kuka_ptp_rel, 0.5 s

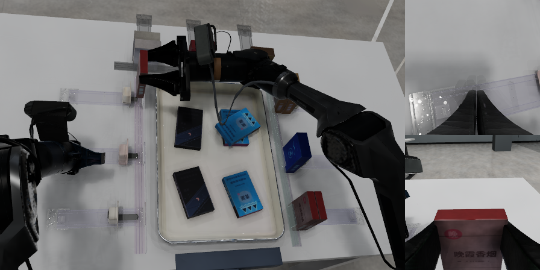R joints 29 151 -119 -83 -63 61, 447 141 121, 0 99 -10, 100 0 0, 49. L joints 9 100 -30 -94 23 104, 309 266 17, 45 -31 -84, -17 -95 26, 0. Camera -8 199 719, 45 -23 -87, -9 -97 21

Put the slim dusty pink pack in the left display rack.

R: PTP_REL {A1 -0.26, A2 2.95, A3 -1.06, A4 0.76, A5 -0.54, A6 -2.06}
R: GRIP(44.0)
L: PTP_REL {A1 0.11, A2 -0.01, A3 -0.11, A4 1.09, A5 0.10, A6 -1.10}
